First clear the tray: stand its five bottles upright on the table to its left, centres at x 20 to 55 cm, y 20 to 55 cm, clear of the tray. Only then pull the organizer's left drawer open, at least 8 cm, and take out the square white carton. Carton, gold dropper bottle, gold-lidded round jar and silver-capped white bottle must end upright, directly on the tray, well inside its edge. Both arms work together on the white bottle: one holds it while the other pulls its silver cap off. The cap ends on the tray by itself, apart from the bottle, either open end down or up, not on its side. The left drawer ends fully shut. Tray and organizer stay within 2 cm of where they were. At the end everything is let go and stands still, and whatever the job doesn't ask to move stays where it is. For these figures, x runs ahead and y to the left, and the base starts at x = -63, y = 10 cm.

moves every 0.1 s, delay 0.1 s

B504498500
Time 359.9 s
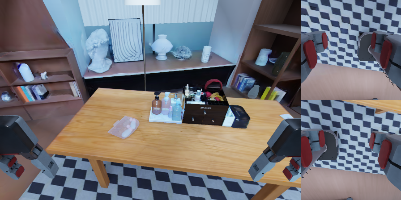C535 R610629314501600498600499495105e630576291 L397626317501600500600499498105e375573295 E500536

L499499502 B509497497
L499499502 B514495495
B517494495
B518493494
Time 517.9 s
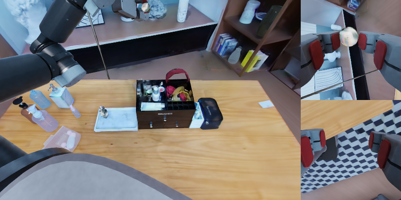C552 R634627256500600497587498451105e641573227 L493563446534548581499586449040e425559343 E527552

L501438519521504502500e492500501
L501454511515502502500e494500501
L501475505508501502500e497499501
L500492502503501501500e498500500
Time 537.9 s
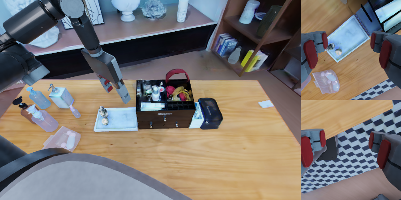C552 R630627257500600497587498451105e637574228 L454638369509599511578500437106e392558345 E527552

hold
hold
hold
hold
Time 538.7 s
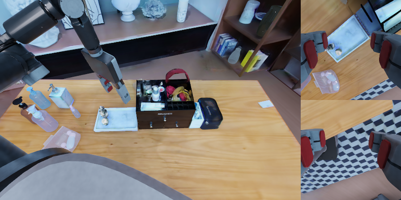C552 R630627257500600497587498451104e637574228 L454638369509599510578500437106e392558345 E527552

L512497498499494494500e492497498
L518493499497491490500e487495497
L523489499496489488500e484492496
L528485499495486485500e481491494
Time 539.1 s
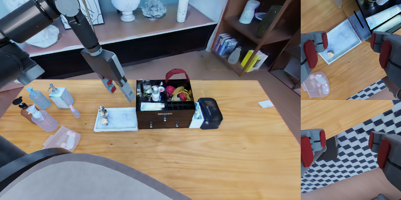C552 R630627257501600497587498451105e637574228 L461636368519598508583488446106e388556344 E527552

L530479501494483483500e478490492
L533472504493480481500e476488491
L533465508491478479500e475487489
L531458514489476478500e475486487
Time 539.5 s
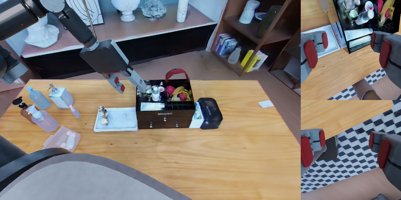C552 R630627257501600497587498451105e637574228 L476625369543590508588460473106e379552341 E527552

L529450522488473477500e475485485
L524443530488472476500e476485483
L516436539487471475500e475485481
L506434547486470474500e477485480
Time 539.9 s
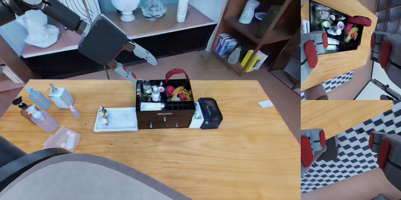C552 R630627257501600497587498451105e637574228 L489602379569571516569430518106e368545334 E527552

L496432555487470474500e478485479
L483431559488470474500e480485478
L473435561488471475500e482487479
L463440559489473476500e485487480
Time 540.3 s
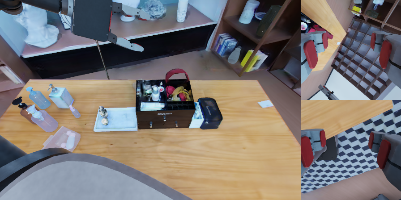C552 R630627257501600497587498451105e637574228 L486572403580546539519419556106e359539325 E527552

L457446555491475478500e487488480
L454454550492477480500e490490483
L454462543494480483500e492492485
L459470533496485486500e493493487
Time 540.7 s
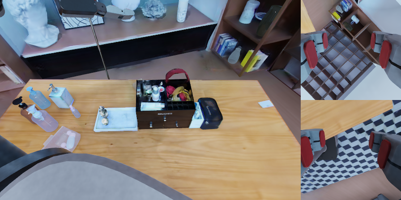C552 R630627257501600497587498451105e637574228 L469550426573528563470430565106e354534318 E527552

L468479523497489490500e495495491
L480488513498493495500e498498495
L491495506e499499498
L497497503
